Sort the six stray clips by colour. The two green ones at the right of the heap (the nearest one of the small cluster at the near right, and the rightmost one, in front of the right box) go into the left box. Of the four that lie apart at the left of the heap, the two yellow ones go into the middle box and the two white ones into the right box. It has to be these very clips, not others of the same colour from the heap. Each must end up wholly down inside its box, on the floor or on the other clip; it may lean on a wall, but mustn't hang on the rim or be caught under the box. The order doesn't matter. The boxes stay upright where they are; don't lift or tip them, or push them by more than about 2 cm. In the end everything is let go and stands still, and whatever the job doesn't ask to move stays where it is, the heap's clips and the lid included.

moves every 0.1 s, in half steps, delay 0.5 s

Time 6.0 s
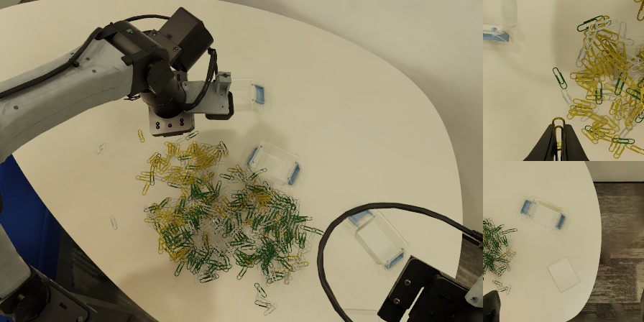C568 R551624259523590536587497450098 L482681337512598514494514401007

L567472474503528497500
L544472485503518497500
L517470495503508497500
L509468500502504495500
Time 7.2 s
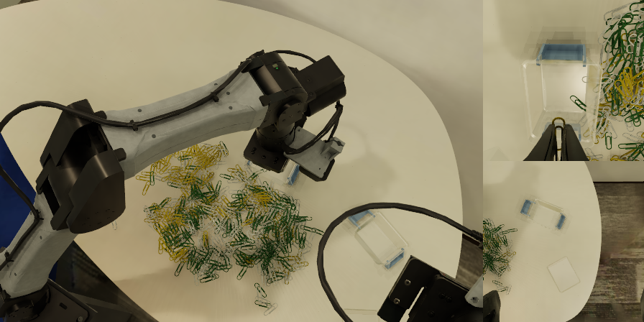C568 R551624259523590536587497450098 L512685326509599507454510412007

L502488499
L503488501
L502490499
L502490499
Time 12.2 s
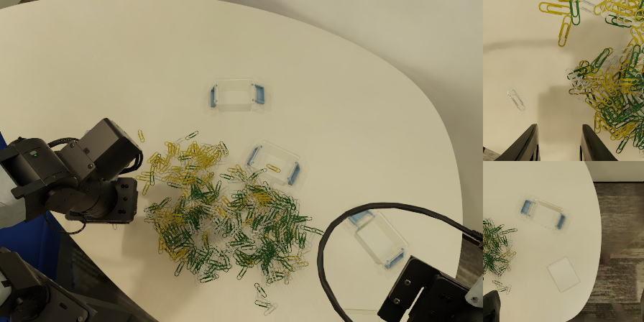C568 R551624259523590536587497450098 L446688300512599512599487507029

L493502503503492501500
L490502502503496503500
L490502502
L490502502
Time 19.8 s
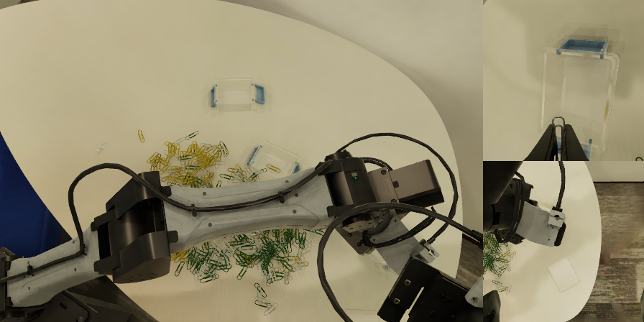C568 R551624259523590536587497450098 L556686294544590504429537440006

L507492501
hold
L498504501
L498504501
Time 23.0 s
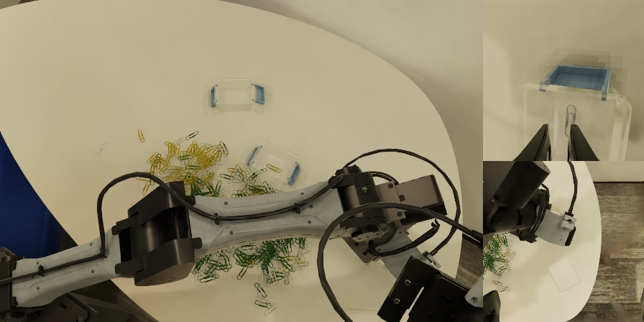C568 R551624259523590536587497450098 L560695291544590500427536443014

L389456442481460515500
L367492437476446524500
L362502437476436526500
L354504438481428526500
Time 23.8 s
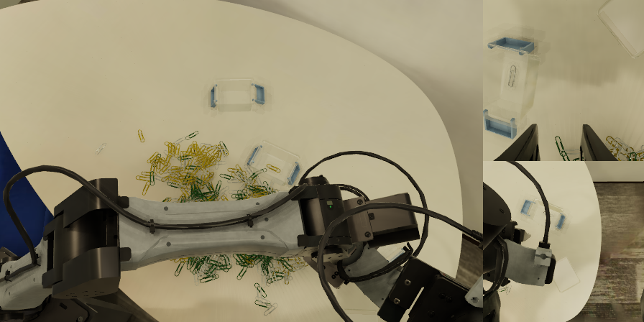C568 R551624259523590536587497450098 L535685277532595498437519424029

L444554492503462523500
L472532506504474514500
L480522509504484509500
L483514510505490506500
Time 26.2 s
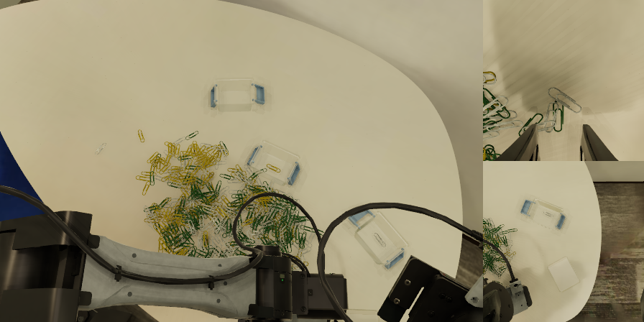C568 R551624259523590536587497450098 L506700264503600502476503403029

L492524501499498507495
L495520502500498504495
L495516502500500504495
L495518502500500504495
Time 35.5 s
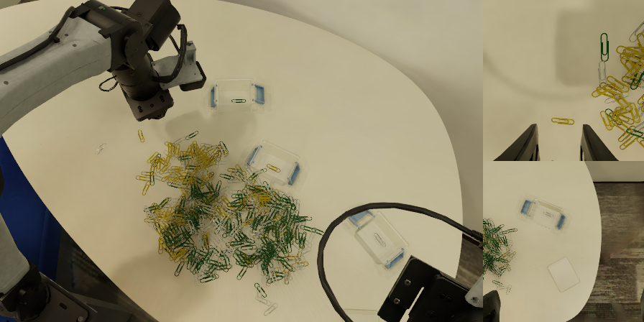C568 R551624259523590536587497450098 L453683345505599513550508414029

L471554493490476502500
L489532500496488502500
L496516500
L497506499
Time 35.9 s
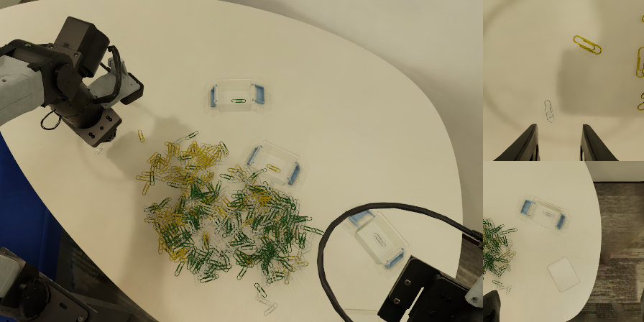C568 R551624259523590536587497450098 L432690336502599512577506437029

L496504495
L495504494
L495502494
hold
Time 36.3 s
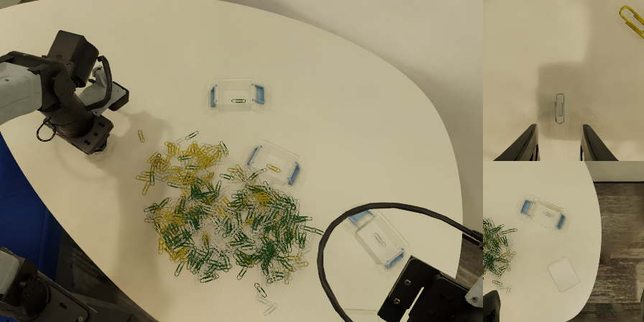C568 R551624259523590536587497450098 L429696336501600508583504445029

L500496500
L501494502
L501494502
L501496502
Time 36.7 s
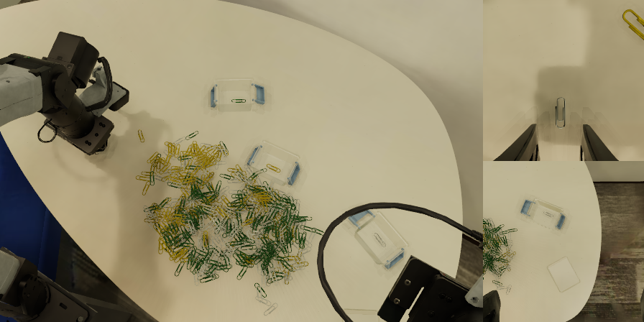C568 R551624259523590536587497450098 L429697336500600508583504445029

hold
hold
hold
hold
L501512502495500502500
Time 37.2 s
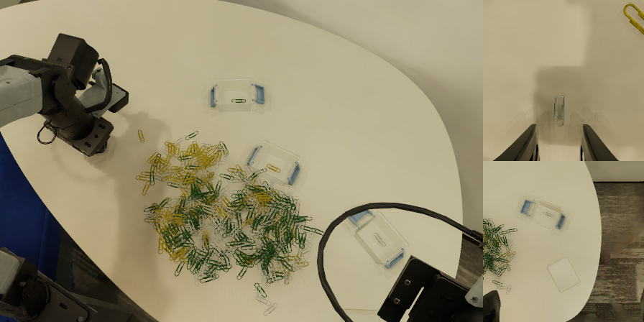C568 R551624259523590536587497450098 L429697336501600509584504445029

L502522504490498502500
L502530504488498503500
L503532507486498504500
L501524508490500502500
L502518510494500501500
L503516507494500501500
L503516507494500501500
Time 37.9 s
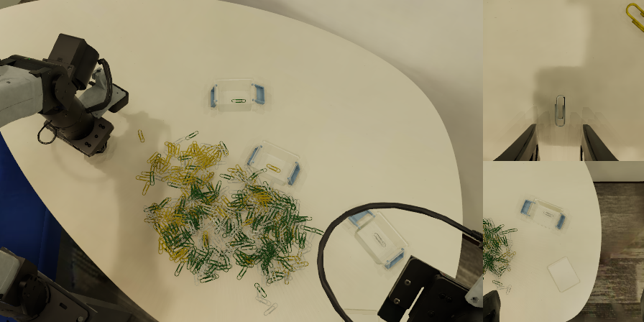C568 R551624259523590536587497450098 L429699335500600506584504446029

L501516502492500501495
L498516496492500501495
L500512496494500501495
L500512496494500501495
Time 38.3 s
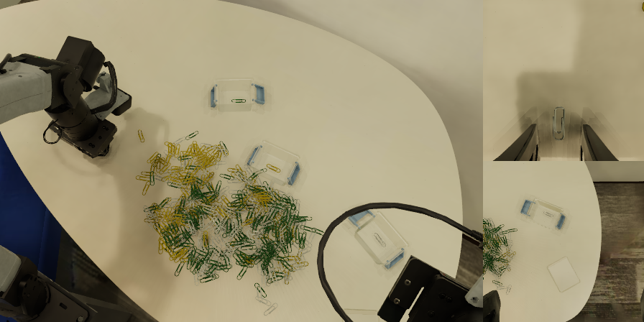C568 R551624259523590536587497450098 L429701335498600502584503446029

L500512496494500501495
L500512496494500501495
L500512496494500501495
L498512496494500501495
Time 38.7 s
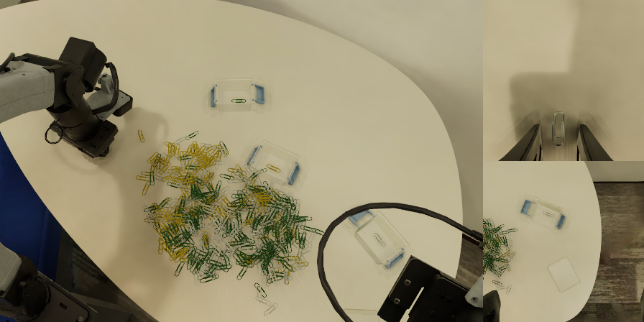C568 R551624259523590536587497450098 L429702335498600501584502446024

L498512496494500501495
L498512495496500502495
L498512495496500502495
L499512492496500502495
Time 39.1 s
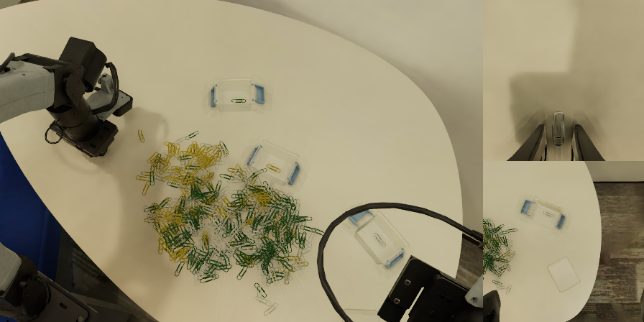C568 R551624259523590536587497450098 L429702335498600501584502446017

L499512492
L499512492
L499512492
L499512492
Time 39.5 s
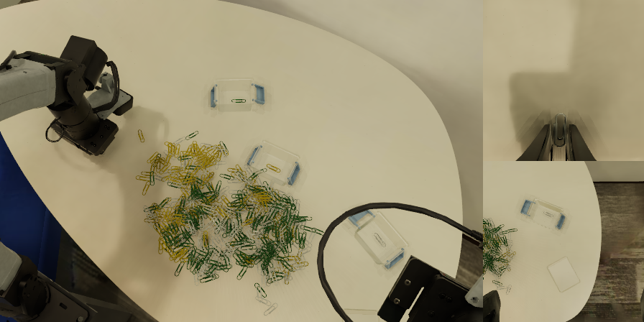C568 R551624259523590536587497450098 L429702335498600500584502446010

L499512492
L501496497502502499500
L506480504509502496500
L512452501519506494500
L518424501529510491500
L539382498544524487500
L556356497555534482500
L591370477549556482500
L616394459538570487500
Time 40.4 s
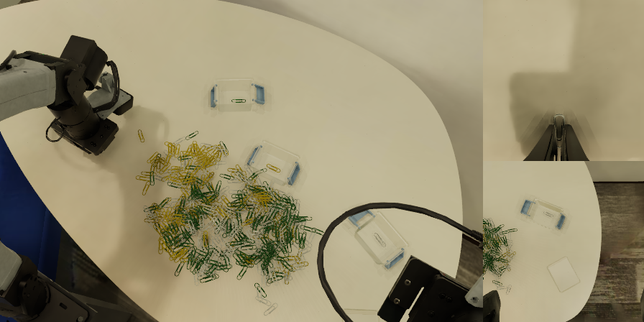C568 R551624259523590536587497450098 L429702335498600501584502446007

L643442443518584496500
L657470439507592501500
L664478445504592505500
L667482447504592505500
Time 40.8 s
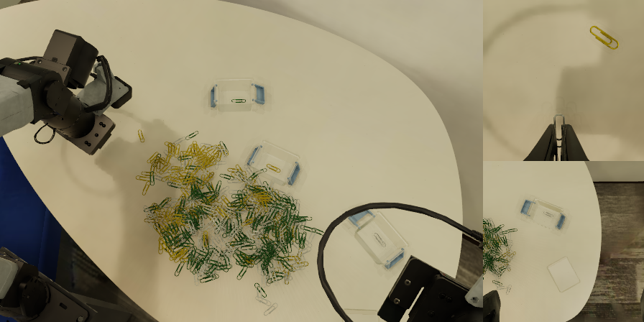C568 R551624259523590536587497450098 L436683336507596526577511437007

L666482446505590502500
L665482444506588499500
L666480441507584497500
L667480439507584497500
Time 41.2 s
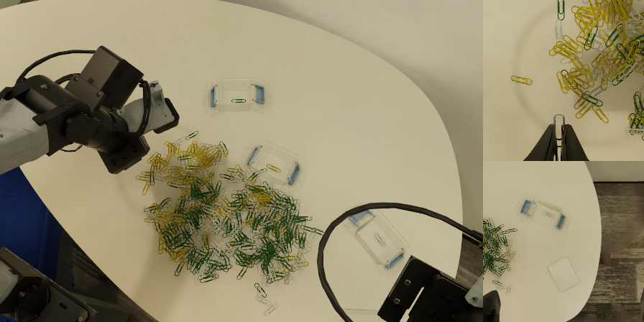C568 R551624259523590536587497450098 L460680326518596523540515409007

L667480439509580491500
L665482438509576490500
L664482436510570487500
L665482433511568484500
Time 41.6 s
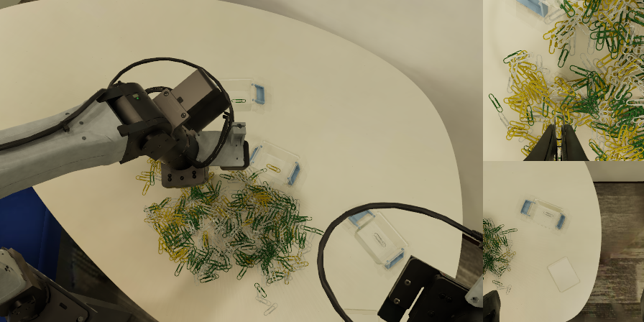C568 R551624259523590536587497450098 L487682317522596514495516401007

L661482433512562482500
L656480433513558479500
L645480438512550477500
L636478442511544475500
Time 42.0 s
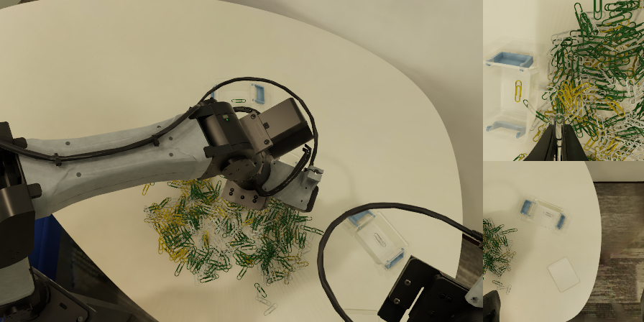C568 R551624259523590536587497450098 L514683308528596508458520411007

L613478450509536476500
L594476456508530479500
L565474464503522483500
L547472473502516486500
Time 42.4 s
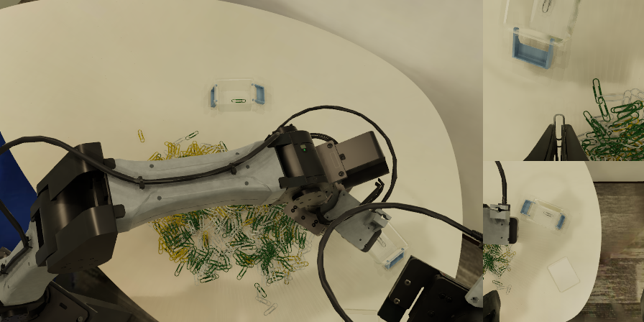C568 R551624259523590536587497450098 L541685299537593505437530428007

L526470480500512489500
L517470484500510491500
L512472484499508492500
L512472484499508492500
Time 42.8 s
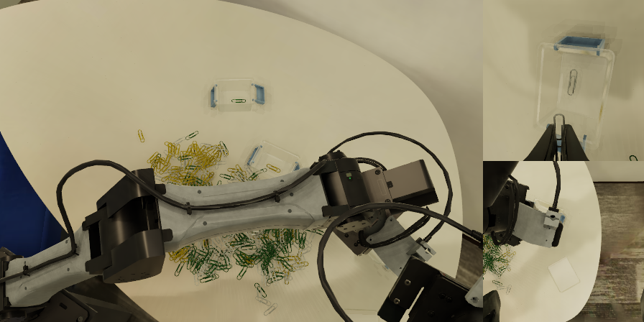C568 R551624259523590536587497450098 L557686293546589504430539439007

L512472484499508492500
L512472484499508492500
L511474486499506494500
L509476491499504494500
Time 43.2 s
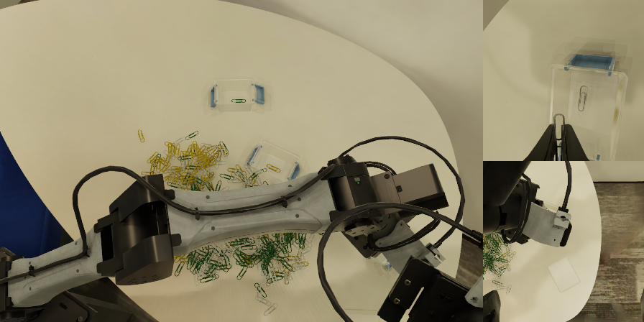C568 R551624259523590536587497450098 L559686292547588503430540441007

L505484496
L500494496
L499496498
hold
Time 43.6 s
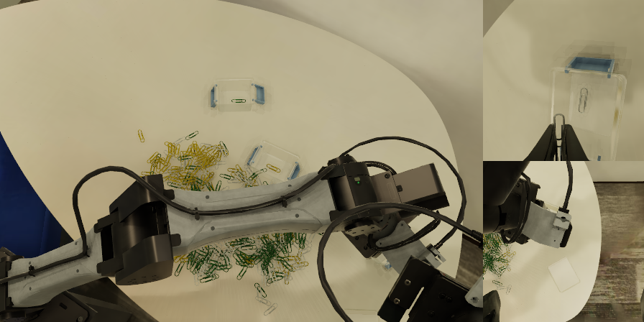C568 R551624259523590536587497450098 L560685292549587502429541442007

hold
hold
hold
hold
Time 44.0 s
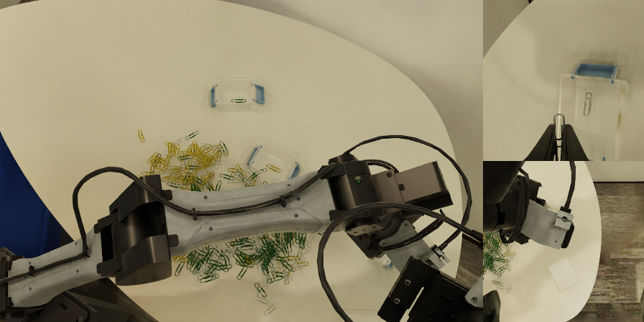C568 R551624259523590536587497450098 L560683291550587501429541443007

L500494500
L501492502
L503490501
L503490501
L503490501
L503490501
L503504501500498500500
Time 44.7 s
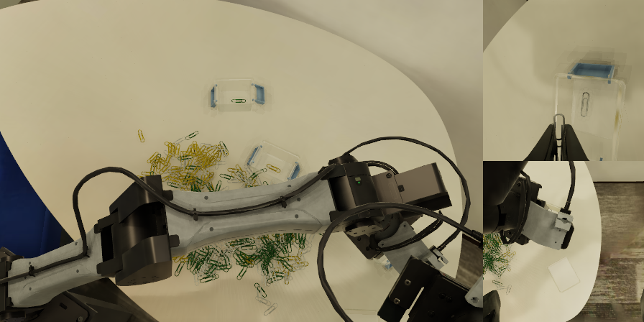C568 R551624259523590536587497450098 L560684291549587501429541443007

L503520501499498503500
L501544502499498507500
L502564504498498510500
L501574502499498512500
L501584502498498514500
L499584503498498514500
L499578503497498512500
L498562501499498512508
L498552501500498509508
L499548503499498507506
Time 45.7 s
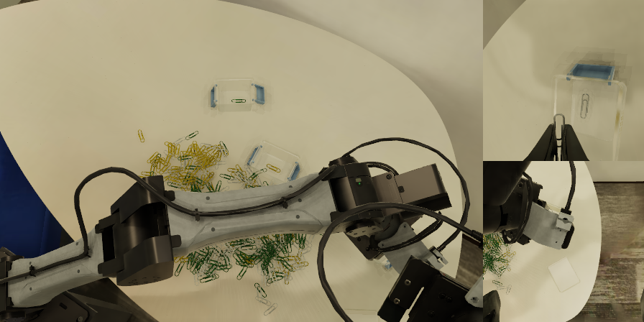C568 R551624259523590536587497450098 L560687291548588501428540443007

L496546502500498509500
L496546502500498509500
L495548502498498510500
L496524502500498504500
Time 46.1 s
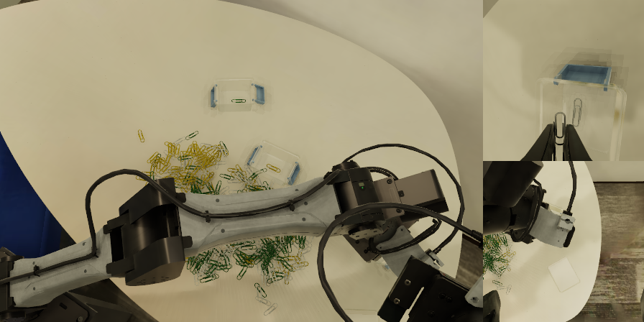C568 R551624259523590536587497450098 L560691291546589500427538443014

L497492503500498500500
L496432506502496490500
L495388509502494484500
L460374524497480488515
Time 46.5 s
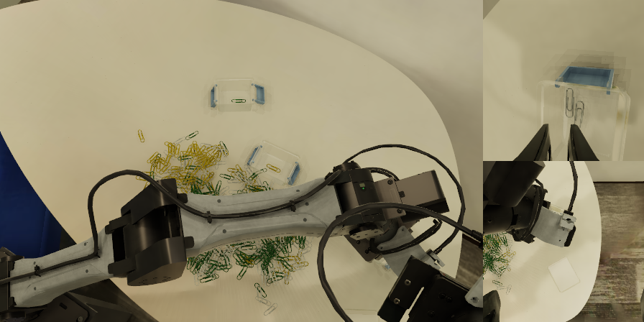C568 R551624259523590536587497450098 L561693291546589500427537443014

L432372539491466491515
L386410559482442504508
L366448582474424511500
L349480594469404514500
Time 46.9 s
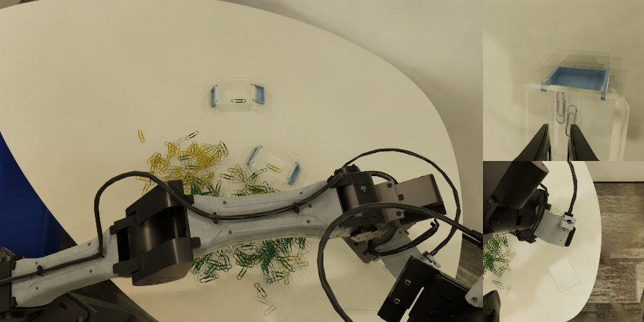C568 R551624259523590536587497450098 L560694291544590500427536442014

L339490591467392515500
L342488583467384510500
L351478579471380504500
L359476576476376500500
